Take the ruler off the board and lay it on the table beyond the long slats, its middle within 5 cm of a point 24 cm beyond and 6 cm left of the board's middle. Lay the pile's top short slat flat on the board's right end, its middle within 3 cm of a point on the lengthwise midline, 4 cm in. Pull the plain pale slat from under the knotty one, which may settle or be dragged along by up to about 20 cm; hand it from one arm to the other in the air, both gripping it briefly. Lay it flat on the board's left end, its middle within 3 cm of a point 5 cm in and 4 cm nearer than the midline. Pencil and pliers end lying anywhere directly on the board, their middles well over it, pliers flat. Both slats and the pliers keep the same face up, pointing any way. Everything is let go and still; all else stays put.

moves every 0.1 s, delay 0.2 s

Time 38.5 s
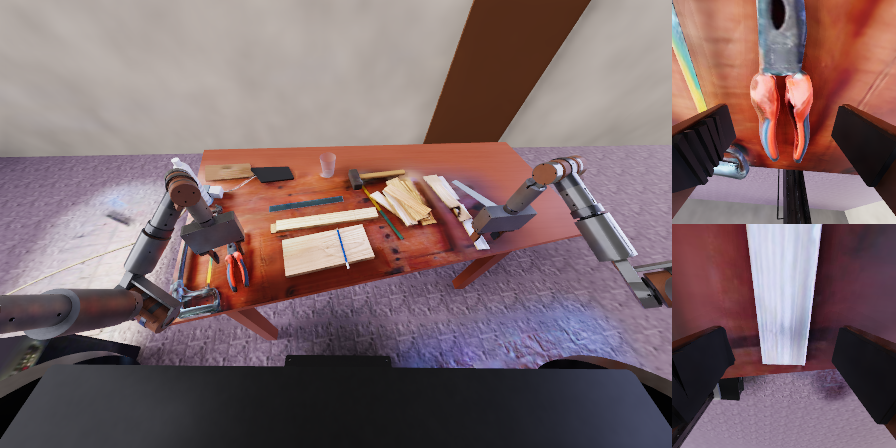C553 R635661354500600500599500511068e668610288 L416658336508598483592499540072e376630294 E500553

R500506500 L499509500
R500506500 L500509499
R500506499 L500509499e488495500
R500504499 L499506500e486493503
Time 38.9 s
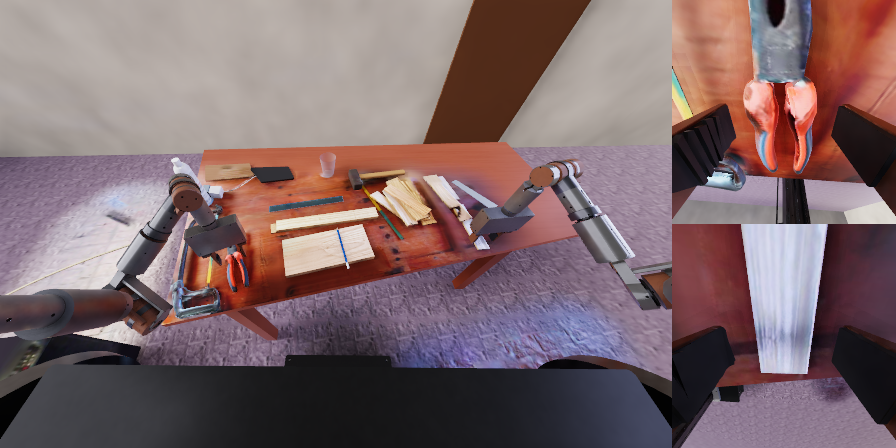C553 R634664355500600500599500511068e668611288 L416662336508598483592499540072e371628293 E500553

L498502500
hold
hold
hold
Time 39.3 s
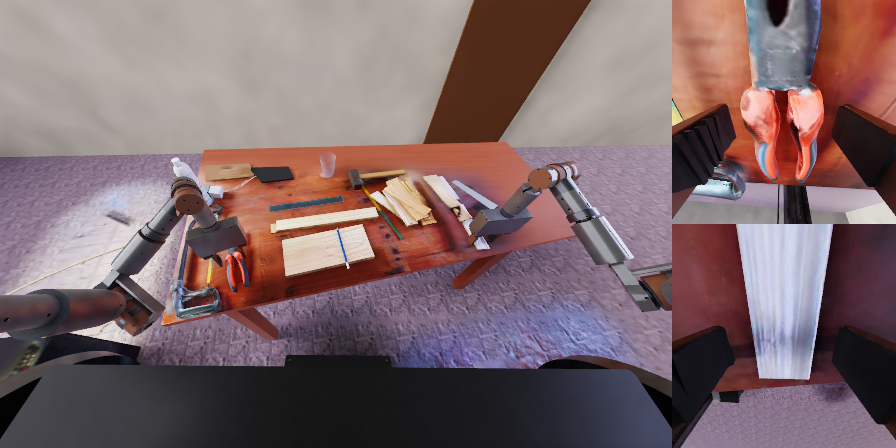C553 R635665354500600500599500511068e668612287 L415664336508598483592499539072e368627293 E500553

R500501500
R500502500
R500502500
R500502500
R500502500
R500503500
R500503500
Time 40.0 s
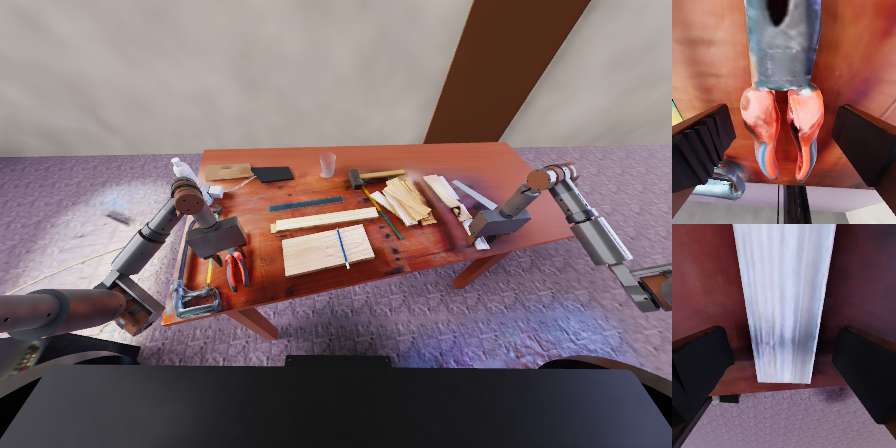C553 R635666355500600500599500511068e668612287 L415664336508598483592499539072e368627293 E500553

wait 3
R500499500
R500498499
R500498499
hold
hold
R500500500500500500460 L500500500499500500460
R500500500500500500460 L500500500499500500460
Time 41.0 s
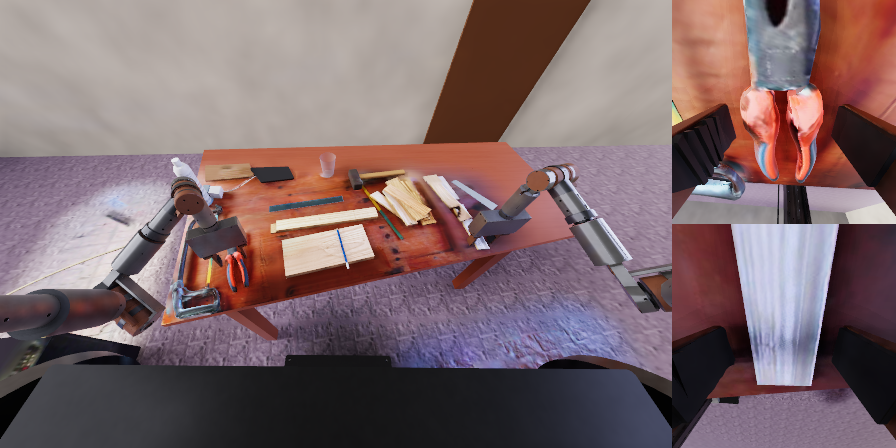C553 R634667355500600501599500511068e668612287 L415664336508598483592499539072e368627293 E500553

R500500500500500500460 L500499500500500500460
R500500500500500500460 L500500500500500500460
R500500500500500500460 L500500500500500500460
R500499500500500500460
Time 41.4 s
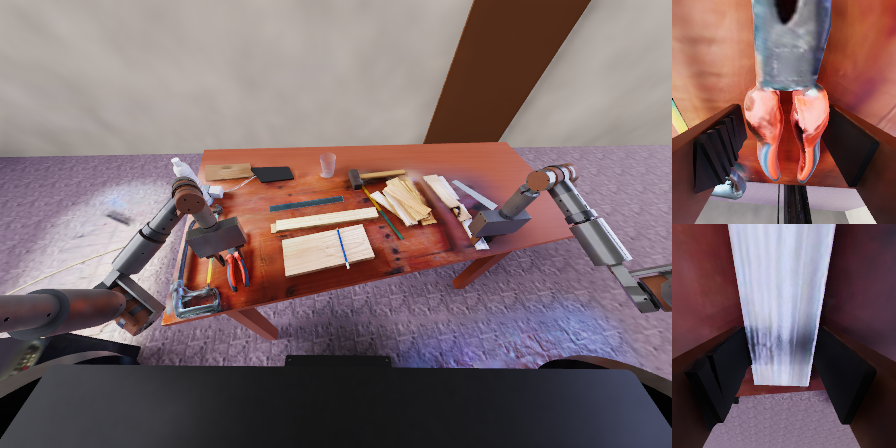C553 R634667355500600501599500511043e668612287 L415665336508598482592500540055e368627294 E500553

hold
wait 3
R501493494496500499490 L500489500
R502486488492500499490 L500478500
R501484486492500499490 L513468503
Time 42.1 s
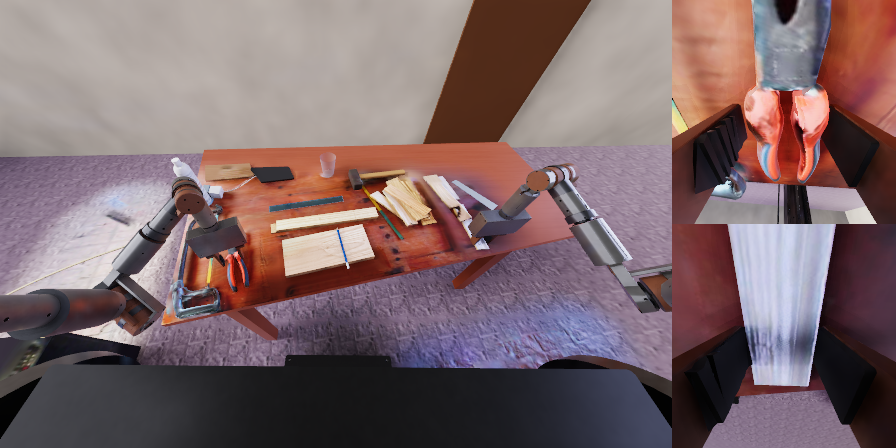C553 R634666354500600499599500511043e668612287 L415664335508598482592500539055e368627295 E500553

R502485483492500499490 L525462504501501499490e510481531
R502489480493500499490 L542477507501504499490e516481532
R503492478495500499490 L551493509500505501490
R503495477 L557497508500504500490
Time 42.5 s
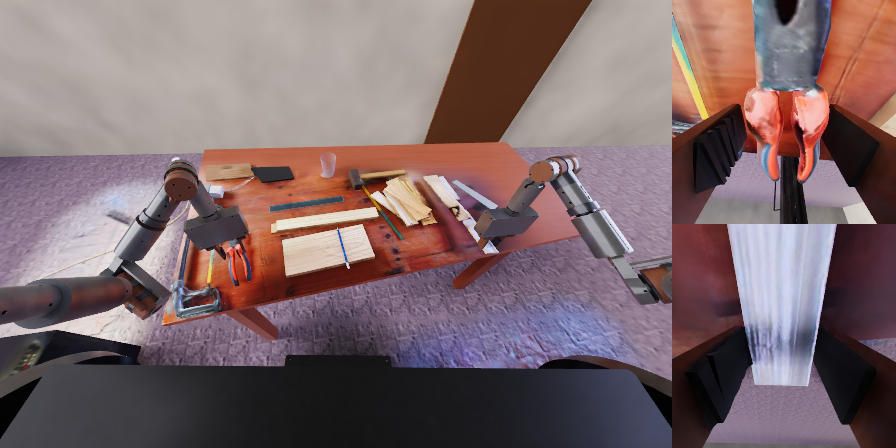C553 R635660346502599486599500511043e668609290 L423651336508598482592499539055e373622303 E500553

R504497476498500500490 L558498508500504499490
R504499475 L558498508500504500490e537484522
R504500476 L558498508500504500490e538481521
R504501477e518491483 L556499508500505500490
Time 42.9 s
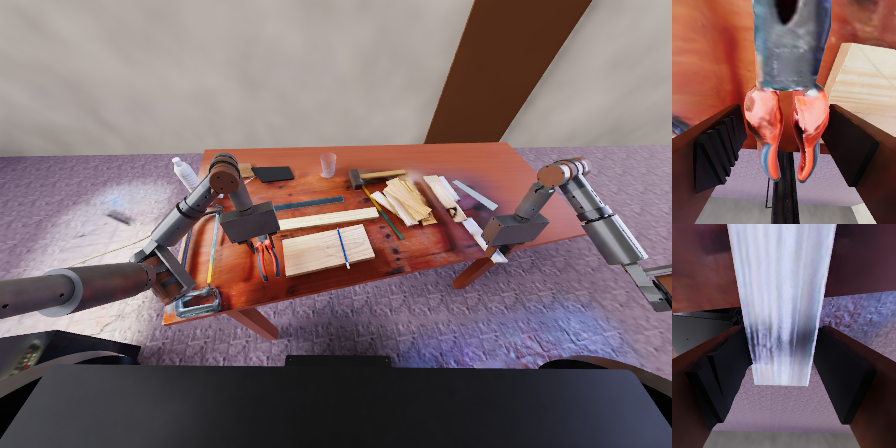C553 R636658336502598481599500511043e672608286 L448651339507598481594499533055e390618312 E500553

R503501478e518489484 L557498507501505500490
R503500487 L557498507501504500490
R502500496 L557498507500504500490
L548503506500504500490
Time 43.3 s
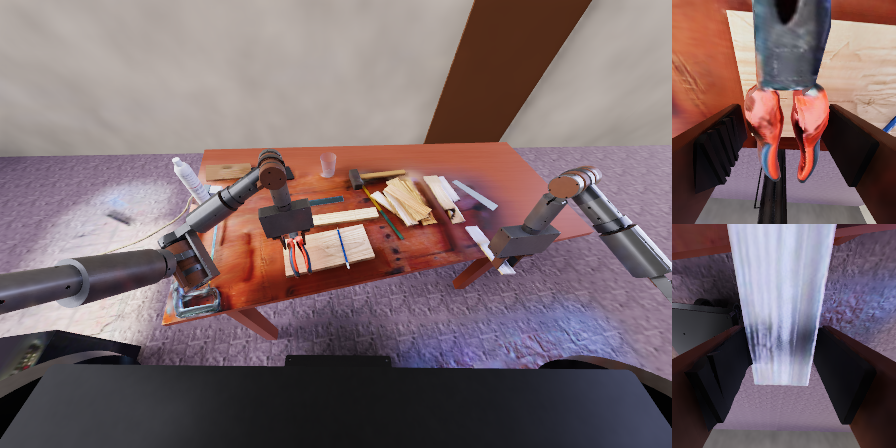C553 R637658326502598481599500511043e678606279 L473651343506598481596500528055e409610319 E500553

L540508505500503500490
L521514502
L505518500
Re504494501 L499517500e493499503
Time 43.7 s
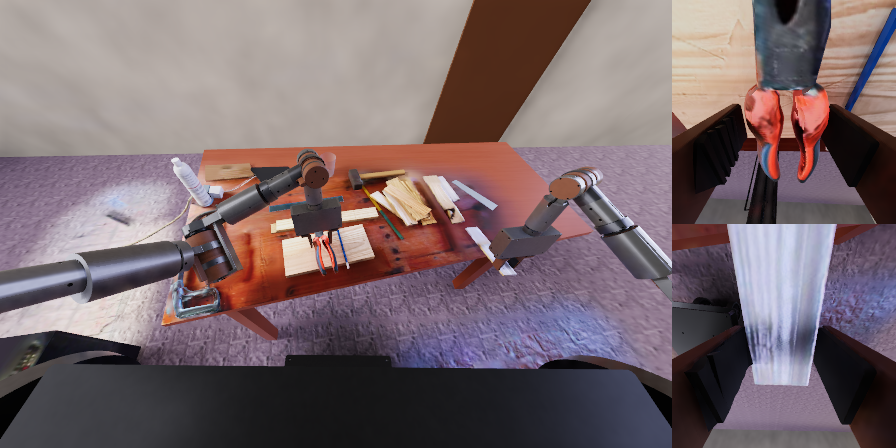C553 R638658326502598481599500512043e679606279 L492653345505598481597499523055e424603320 E500553

Re504493501 L499513499e493497505
L498506501
hold
hold
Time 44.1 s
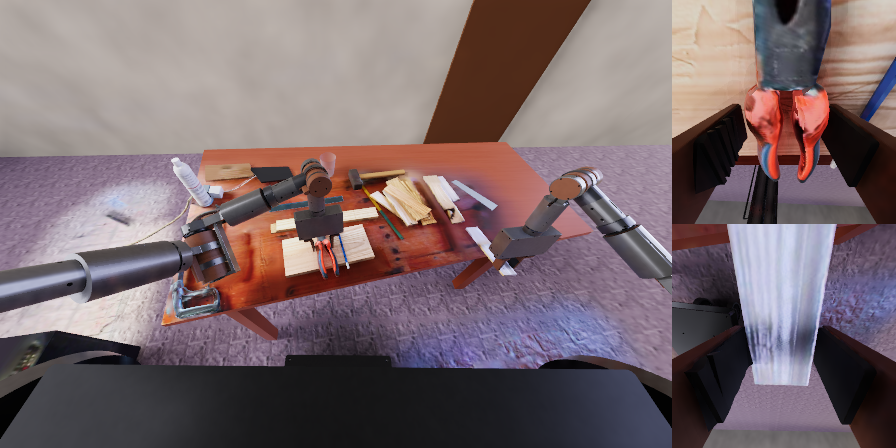C553 R638658326502598481599500511043e680604279 L492660345505598481598500522055e423603321 E500553

hold
L500499500500500500514
L501500500500500500513
L500500500500500500508
hold
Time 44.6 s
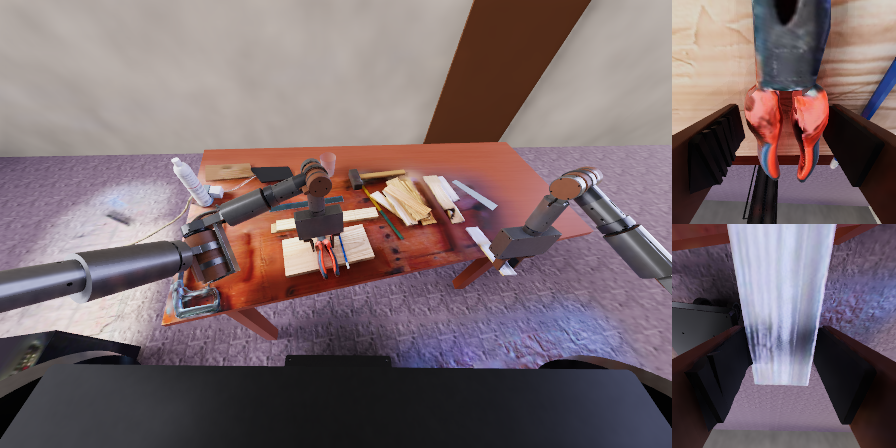C553 R638658326502598481599500511042e680604279 L492660345505598481597500522064e423603321 E500553

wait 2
R499488500 L500490500
R499476501 L500480500
R483471508502496501490 L505470503501498500500
R466469513502493501490 L509464505502495501500
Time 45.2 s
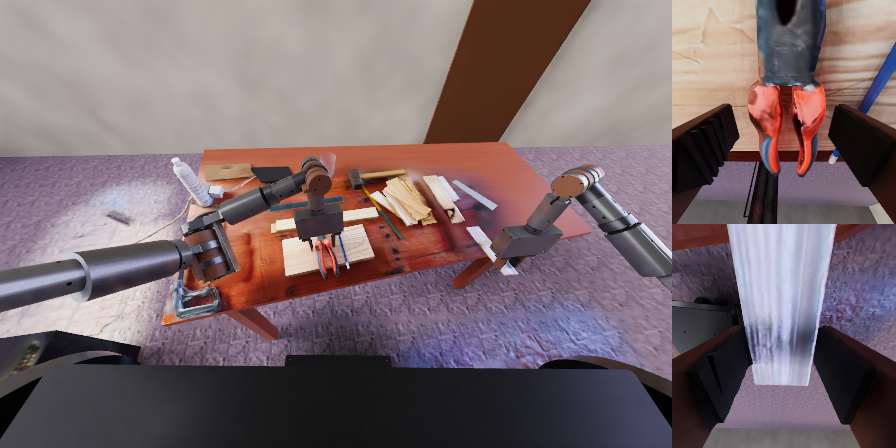C553 R638655325502598480599500511042e679604281 L492657345505598481598500522067e424602321 E500553

R451481519503491501490e470500539 L512471508504487502500
R441493523504489502490e463502539 L515479509506481503500e510484505
R439496518503488502490 L517483510507480504500e512482505
R438497515503488502490 L517484512507480504500
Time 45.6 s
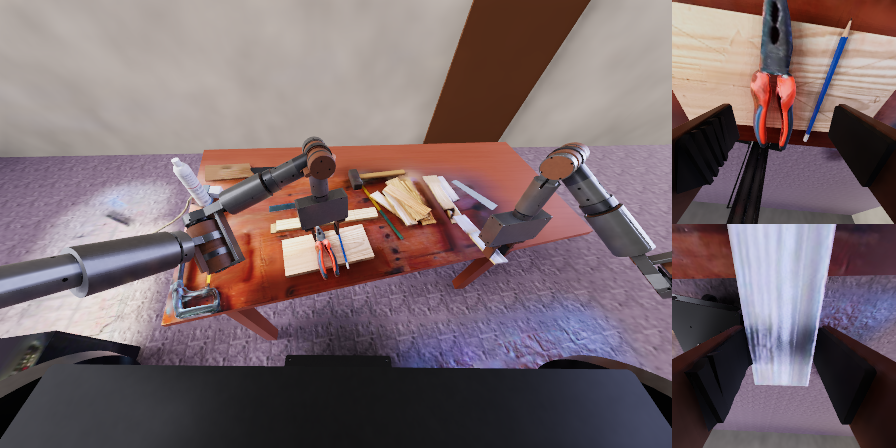C553 R622645331503599484598500522042e670604293 L496644348505599486593501537067e428596323 E500553

R437498509504488502490 L517485510506481503500
R436499504503488502490e458500525 L517486509506482503500
R436500498503487502490e460497523 L513490507504487503500
R438500495503488502490 L509493505503491502500
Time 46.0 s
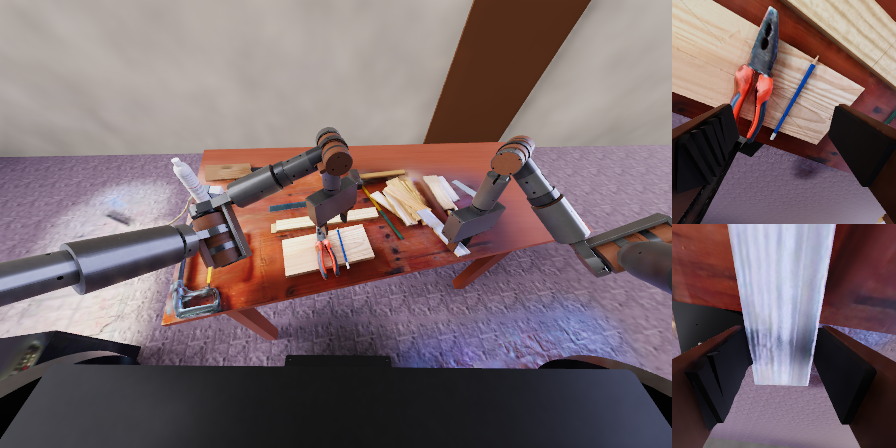C553 R595645337503599489592501539042e649608306 L503638352502600497576501564067e435589324 E500553

R437501493503488502490 L504496502502495501500e502491503
R437502492503488502490 L502498500e497493505
R437502491503488502490
R437501491503488501490e452494510
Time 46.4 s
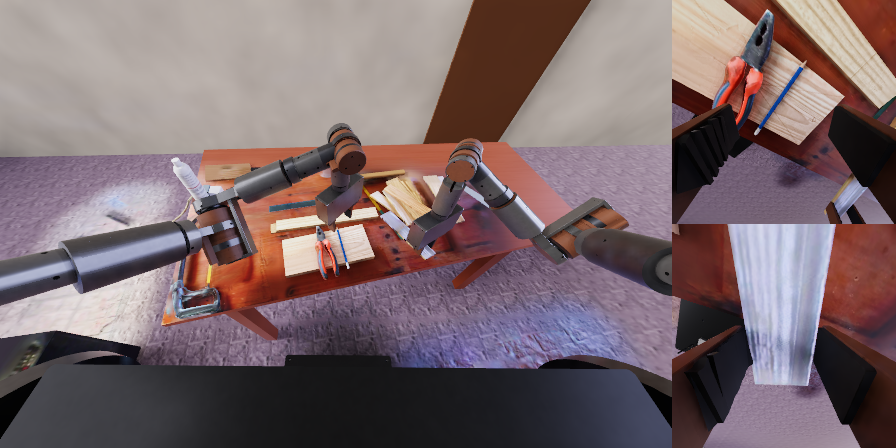C553 R568646335503600494584501555042e630608314 L507635354500600501569500573067e439585323 E500553

R440501492502489501490e454491508
R443501493502489502490
R456500493502491501490
R468500494502494501490
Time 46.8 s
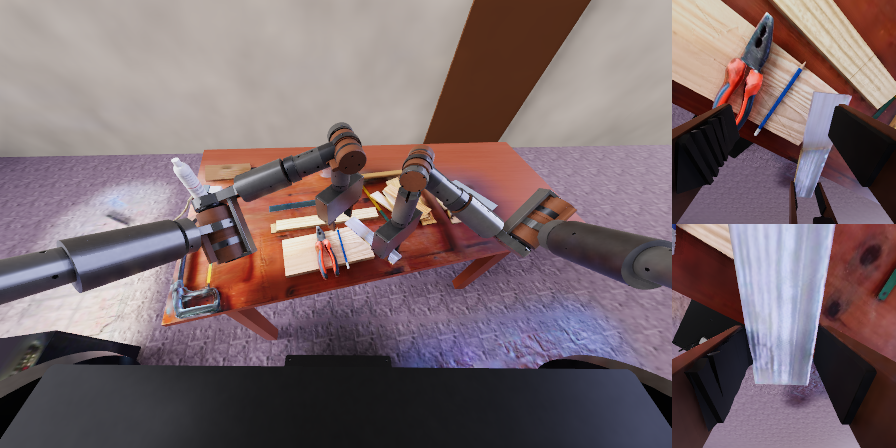C553 R542647332501600498573500568042e610607317 L507635354500600501569499573067e439584324 E500553

R483500497501497501490
R496499499
hold
hold
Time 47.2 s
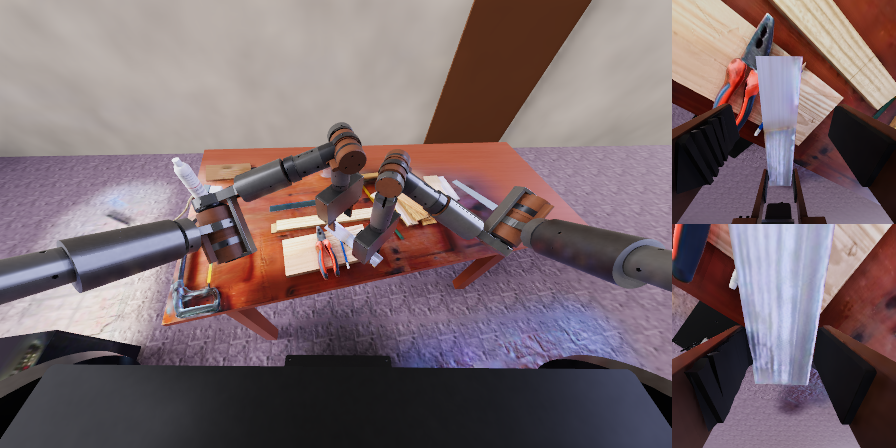C553 R530647330499600500568500573042e600606317 L507635354500600501569499573067e439585324 E500553

hold
L498510500
L496520499500501499500
L496523499
L497522500
L498518499
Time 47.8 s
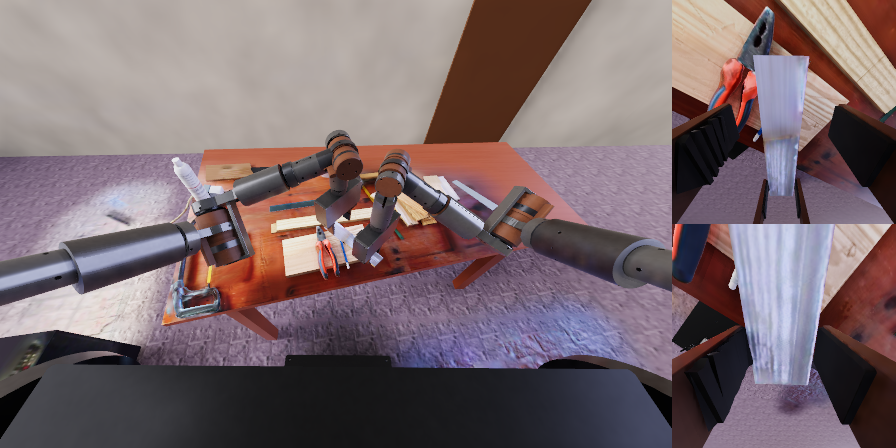C553 R530647330499600500568500573042e600606318 L506640354501600501569499573067e437587323 E500553

L499516499
L500509500500500500460
L499502500499500500460
L500500500500501500460
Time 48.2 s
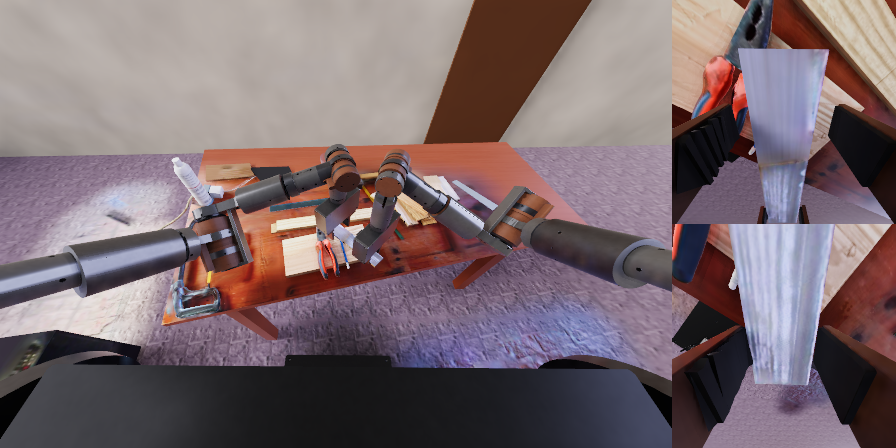C553 R530647330499600500568500573042e600606318 L505648354501600501569499573057e436591322 E500553

L500500500500501500460
L499500500500500501460
hold
hold
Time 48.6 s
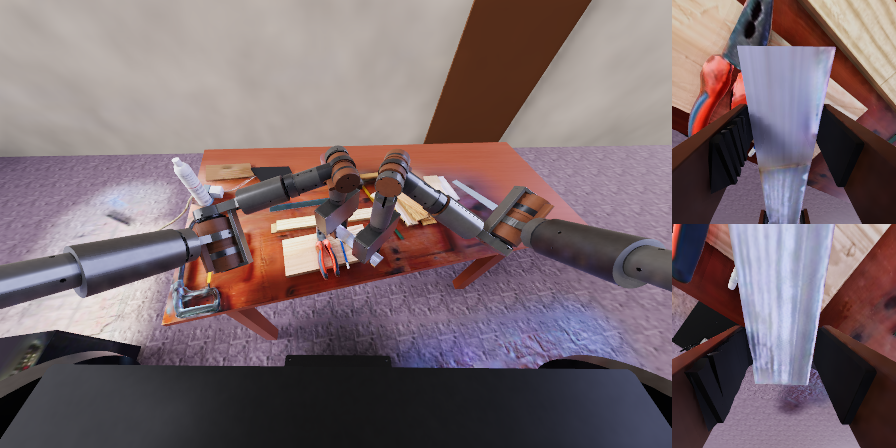C553 R530647330500600500568500573042e600606318 L505648354501600500569499573045e436591322 E500553

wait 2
R500500500500500500520
R500500500500500500520
R500500500500500500514
hold
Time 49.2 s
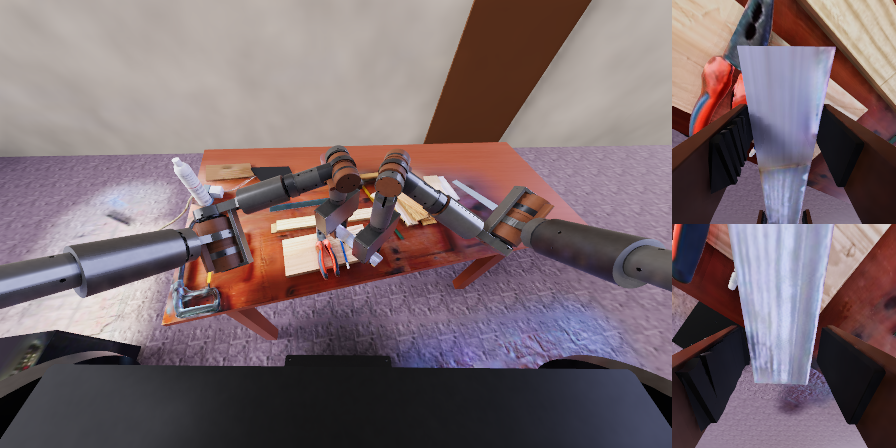C553 R530647330500600500568500573054e600606318 L505648354500600501569499573045e436591322 E500553

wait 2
R501489500
R502479500
R521484505 L489500498500505500490
R540492509 L478501495500511500490
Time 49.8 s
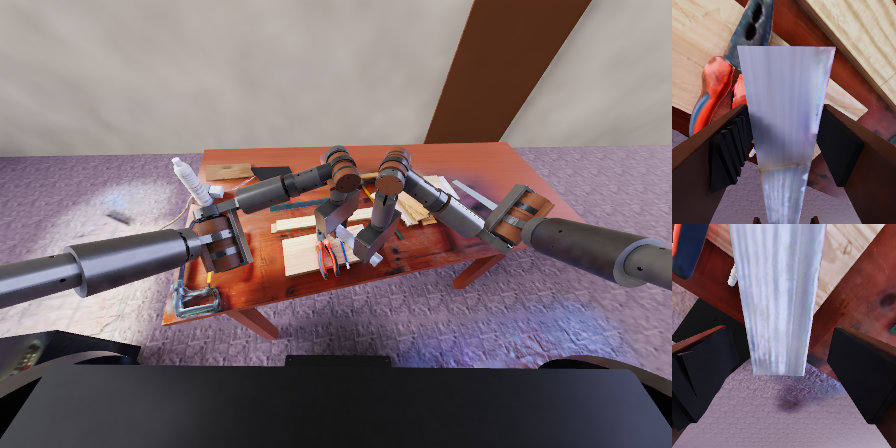C553 R531645330501600500568499574062e601605318 L505648354500600501569499572045e435592322 E500553

R546499522500502500500 L462503493500517500490
R545503532 L450503490500523500490
R537505542500502499500 L444504490500524500490e449528497
R528505550e522484507 L442503489500525500490e450529492
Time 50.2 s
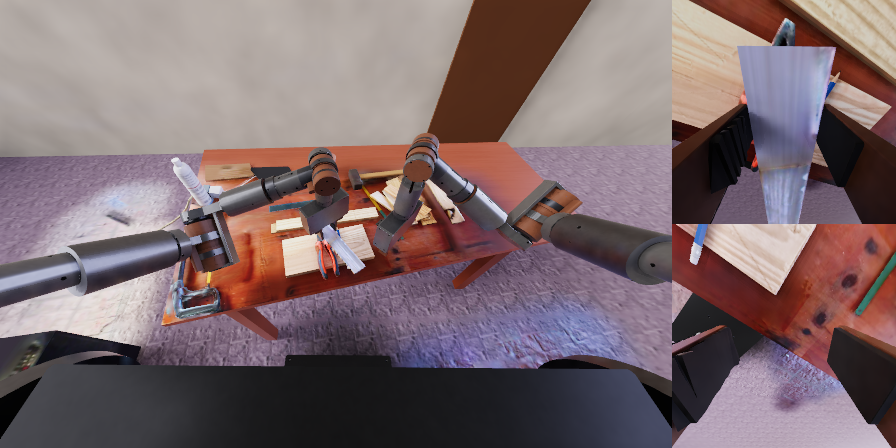C553 R547641337500600501568500573062e613602321 L493648351501600501583499556045e424597324 E500553

R525504552500502500500 L457511490499519499490
R526504552 L468519494500512500490
R525504551500502500500 L483524497500506501490
R524504551 L496527499e501521484
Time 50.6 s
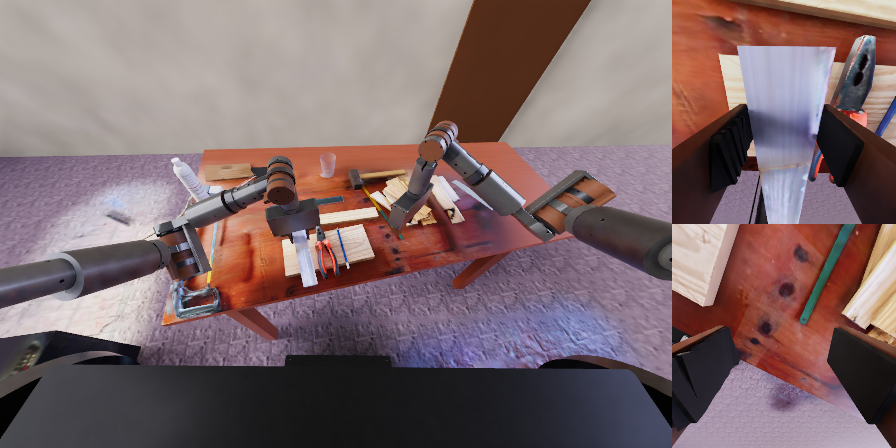C553 R559644357500600500569500572062e622597323 L472651347501600501597499526045e405606322 E500553

R524504551500502500500 L500520499e507521483
R525504551 L501515497
R523504548500502500500 L500507500
R521503545
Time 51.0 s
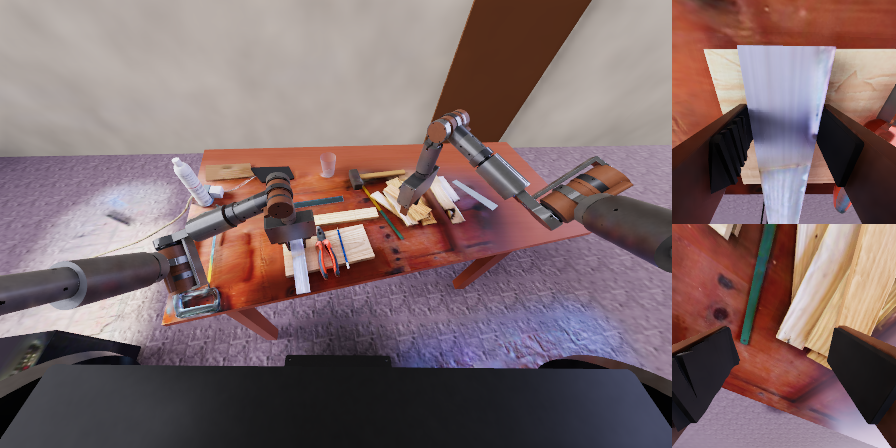C553 R571647380501600500570500571062e623590327 L470661347500600501598500522045e402613317 E500553

R515501534 Le504507494
R510500524500502500500 Le505508493
R504500512
R500499502
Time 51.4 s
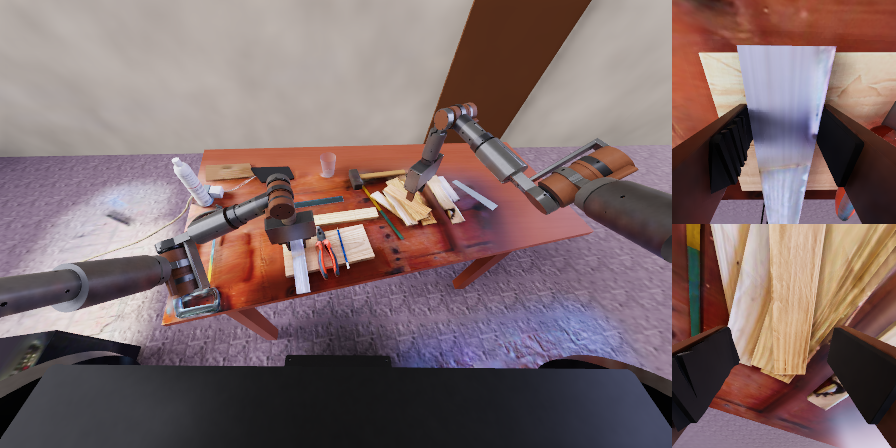C553 R580648397501600500572500570062e617582330 L469662347500600501598500522045e403615316 E500553

hold
hold
hold
L500500500500500500514
L500500500500500500513
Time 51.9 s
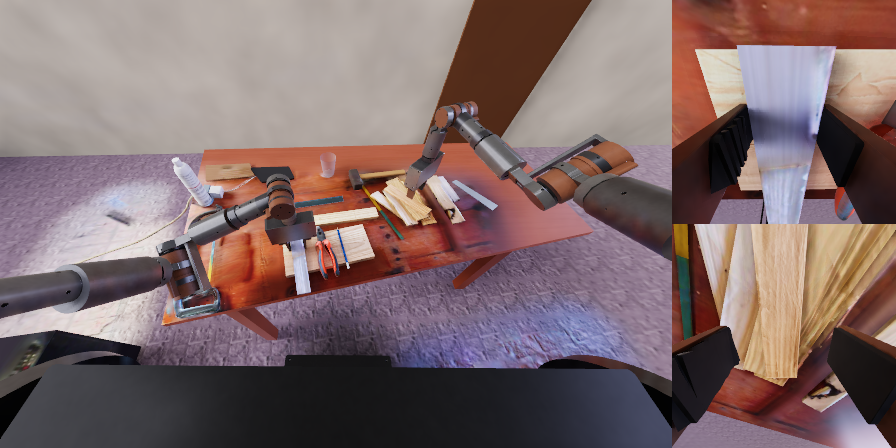C553 R580649399501600500573499569062e615580331 L470662347500600501598500522045e404615315 E500553

L500500500500500500509
hold
hold
hold
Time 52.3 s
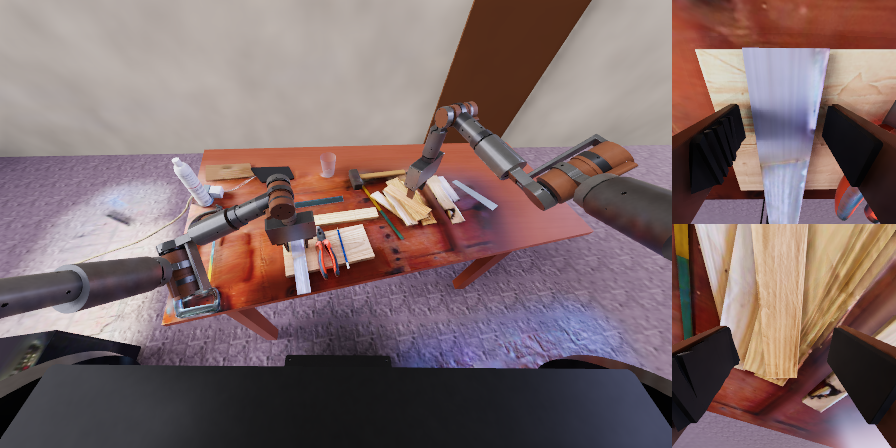C553 R580649399501600500573499569062e615580331 L470662347500600501598500522058e404615316 E500553

R500508500500499500500 L500488500
R500517499 L500478500
R500520498500499500500 L490468504500500499514
R500521498 L479460507500500499514
R500516499 L464469513
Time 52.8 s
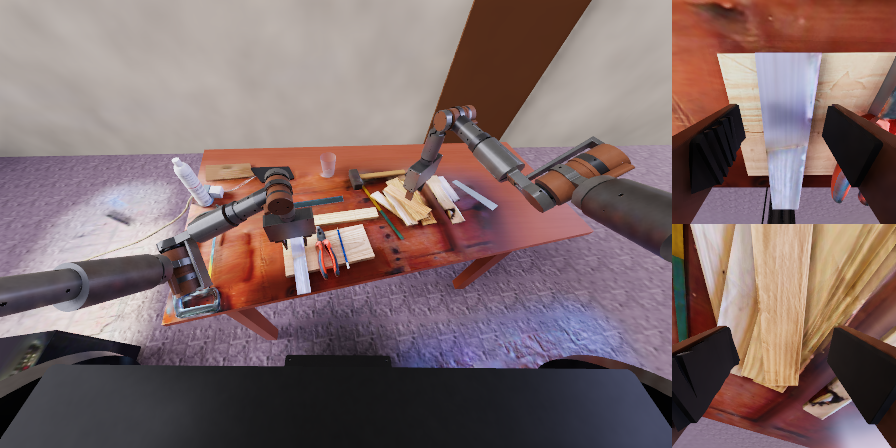C553 R580652400500600501572499570062e615581331 L468656347500600500598500521063e403613317 E500553

R500511499 L452480517e466495504
R500510499 L449485516e463495502
R500510500 L451486515
R500506500 L463489512
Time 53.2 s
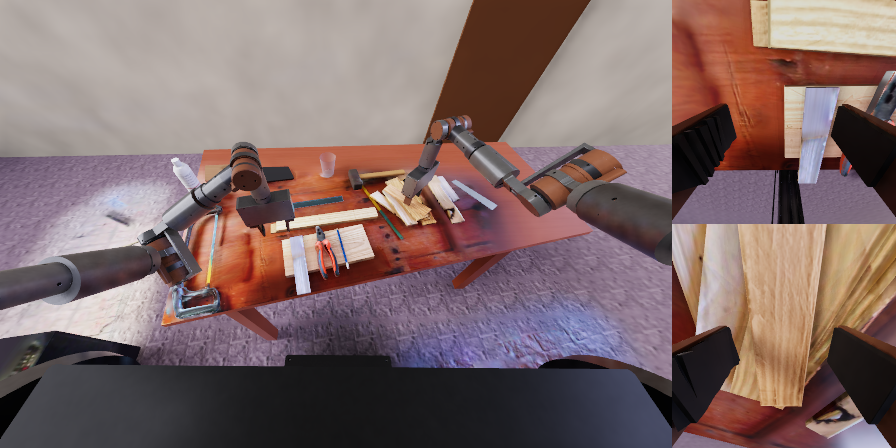C553 R580659399500600501571499570062e614584330 L452643352501600501598499522072e393609320 E500553

L474492508
L486496504
L497499502e494495502
L500500500e496496502
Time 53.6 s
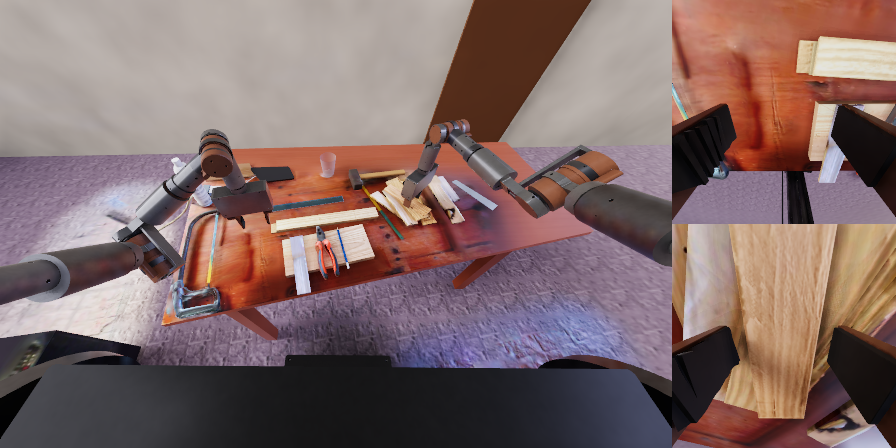C553 R580661399500600500571499570062e614585330 L437640357501600500597499522072e382607321 E500553

hold
hold
hold
R500499500500499500460
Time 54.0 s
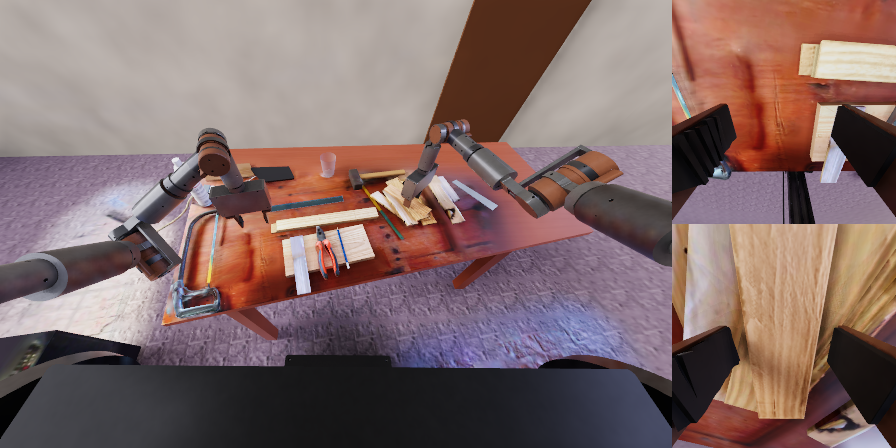C553 R580661399500600500571499570062e614585330 L437639357501600501598499522072e381606321 E500553

R500499500500499500460
R500500500500500500460
R500500500500500500460
R500500500500500500460
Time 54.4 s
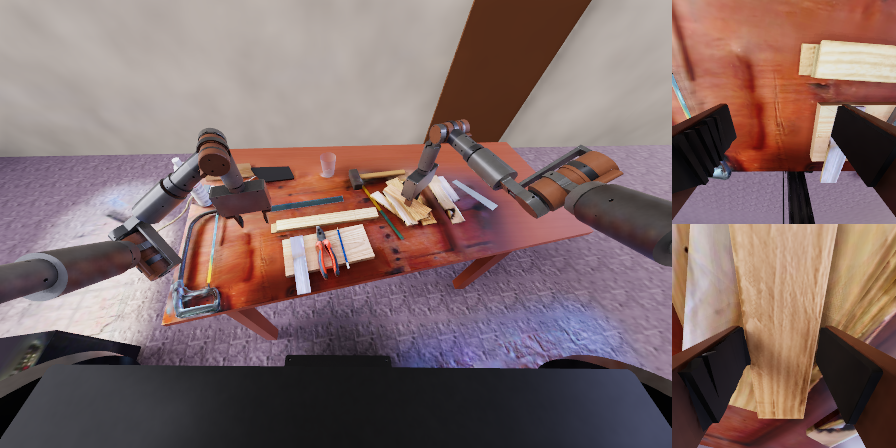C553 R580661399500600500571499570046e614585330 L437639357501600501598499522072e381606321 E500553

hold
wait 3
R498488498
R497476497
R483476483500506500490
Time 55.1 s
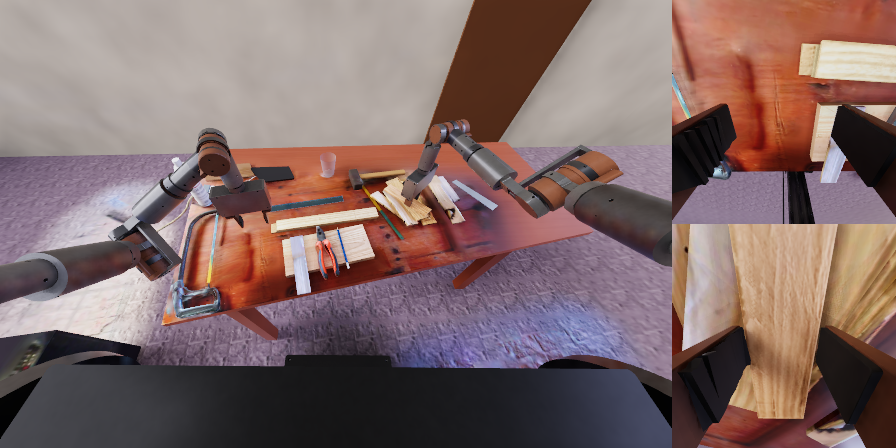C553 R580660399501600500571500571046e614585329 L437639357501600501598499522072e381606321 E500553

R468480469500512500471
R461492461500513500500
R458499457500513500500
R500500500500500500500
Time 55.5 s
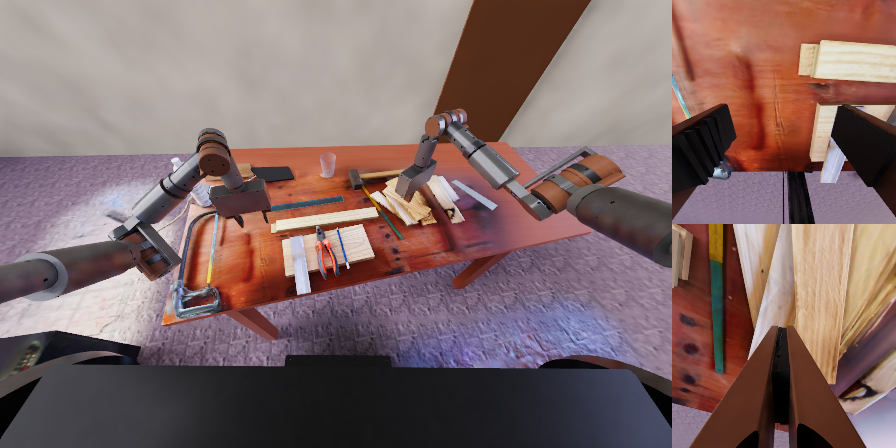C553 R570651390500600500580500561000e616587329 L437639357501600501598499522072e381606321 E500553

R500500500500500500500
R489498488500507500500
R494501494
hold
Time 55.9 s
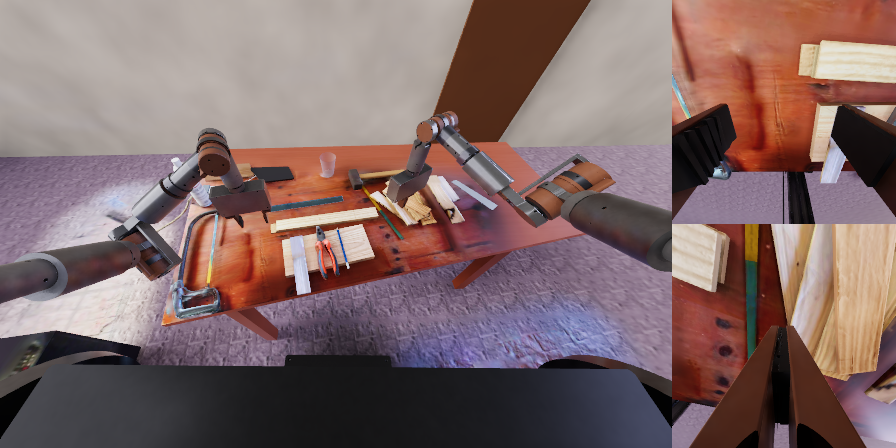C553 R563650383500600500584500554000e615590327 L437639357501600501598499522072e381606321 E500553

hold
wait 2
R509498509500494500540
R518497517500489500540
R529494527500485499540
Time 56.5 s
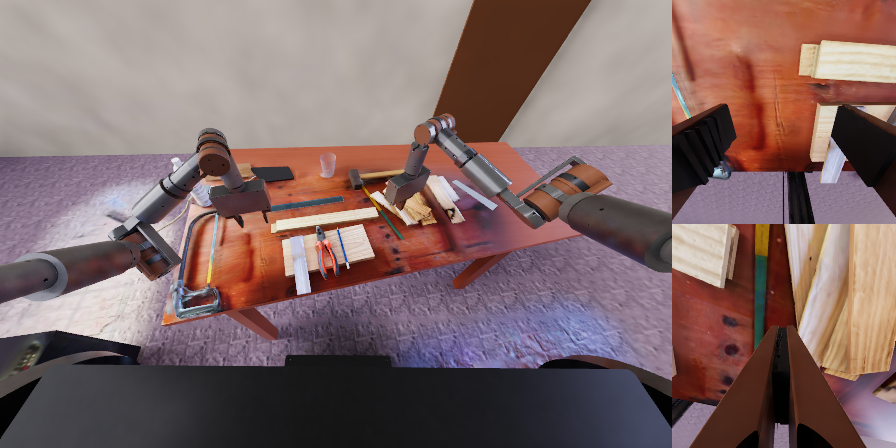C553 R563651382500600499583500556009e615590327 L437639357501600501598499522072e381606321 E500553

R536493535500481499523
R530493530501485500509
R523494521501489500500
R512497510500494500500
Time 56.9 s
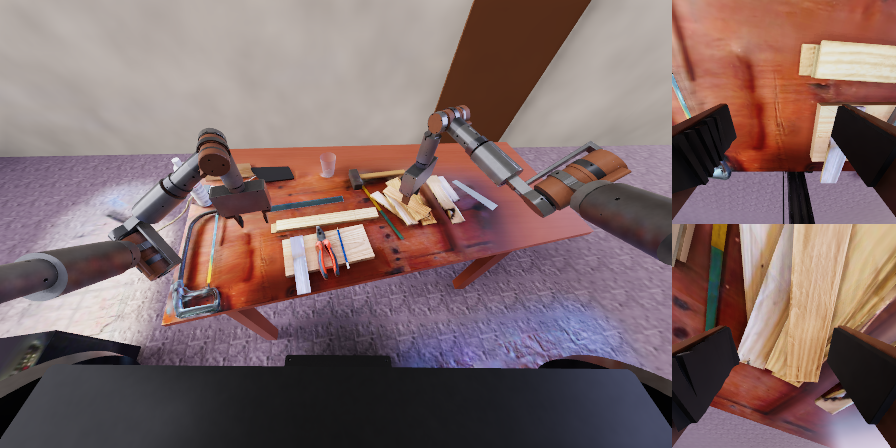C553 R576649394501600500567500574062e617583330 L437639357501600501598499522072e381606321 E500553

R502498502
hold
hold
R500509500500503500500
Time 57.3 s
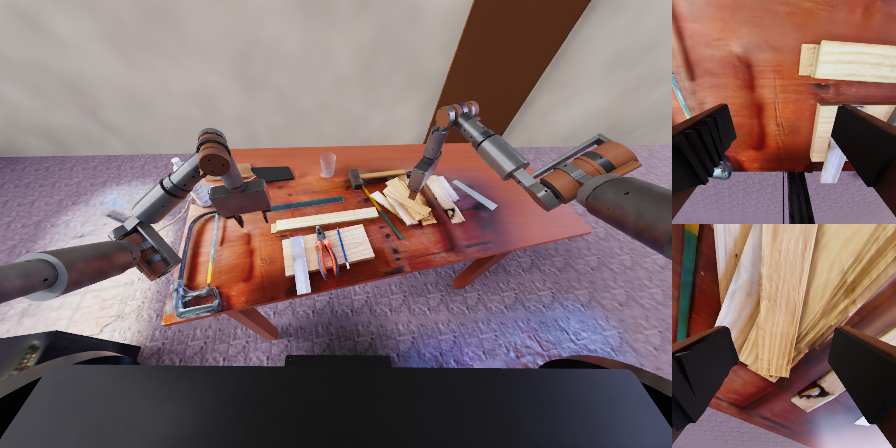C553 R581648398501600500561500579063e617580331 L437639357501600501598499522072e381606321 E500553

R499518500500506500500
R499521499500507500500
R499522498500507500500
R499517498499503500500
R499512499
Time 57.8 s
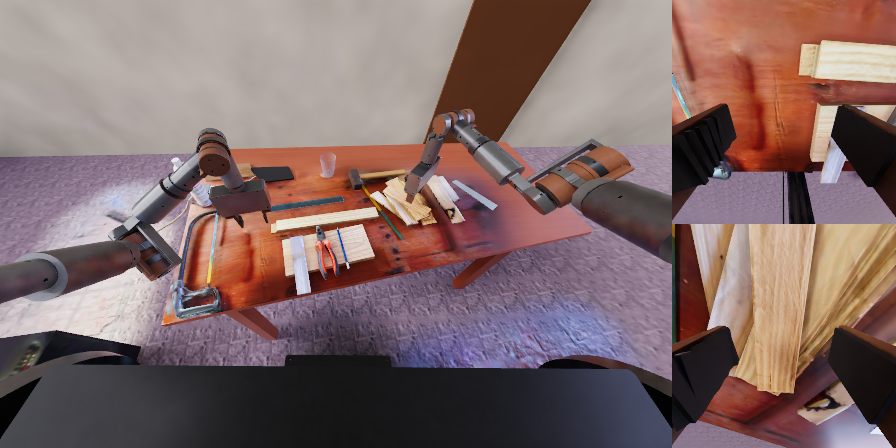C553 R580655398501600501567499574063e616583330 L437639357501600501598499522072e381606321 E500553

R499510500
R500510499
R500505499
hold
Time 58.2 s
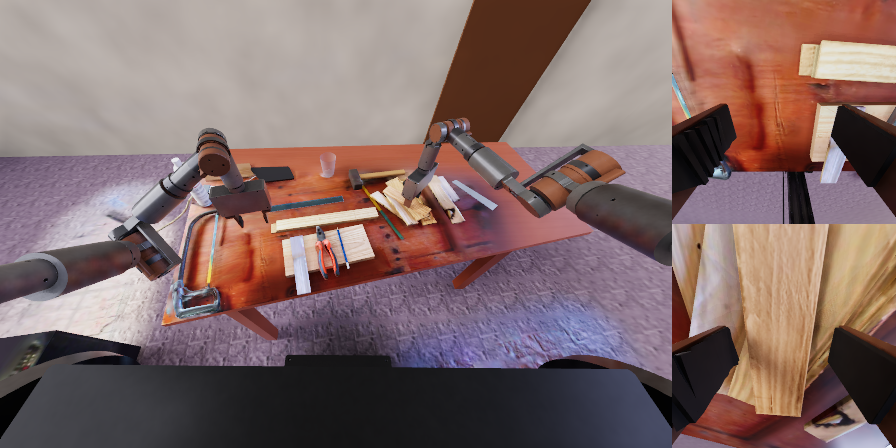C553 R580660398501600500569499573063e615584330 L437639357501600501598499522072e381606321 E500553

hold
hold
R500500500500500500460
R500500500500500500460
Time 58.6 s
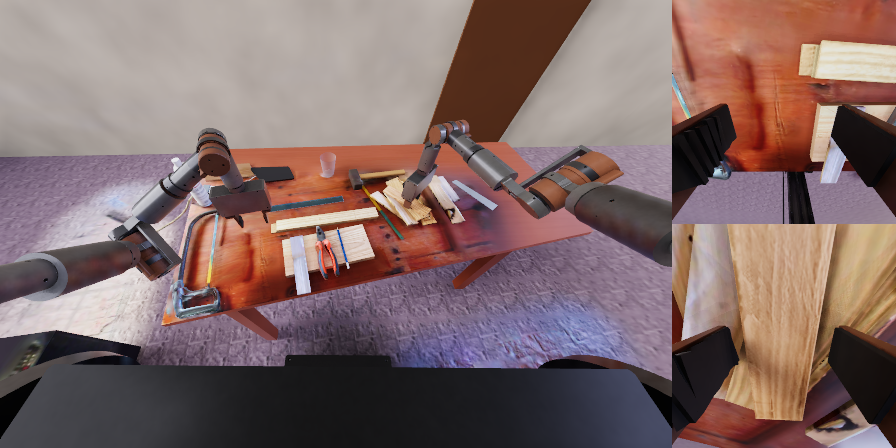C553 R580661398501600500569499573063e614585329 L437639357501600501598499522072e381606321 E500553

R500500500500500500460
R500500500500500500460
R500500500500500500460
hold
